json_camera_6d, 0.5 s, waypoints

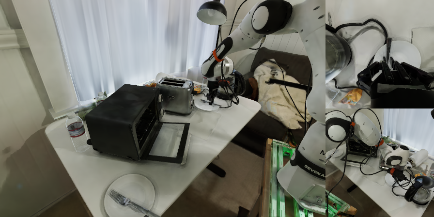R 336 -41 1123, 4 87 49, -62 41 -67, 20. Camera 563, 2 -85 -52
{"arm": {"position": [0.336, -0.041, 1.123], "rotation": [0.787, 0.271, -0.555, -0.616, 0.406, -0.675], "gripper": 0.020}}

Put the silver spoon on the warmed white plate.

{"arm": {"position": [0.337, -0.048, 1.116], "rotation": [0.787, 0.268, -0.556, -0.616, 0.404, -0.677], "gripper": 0.000}}
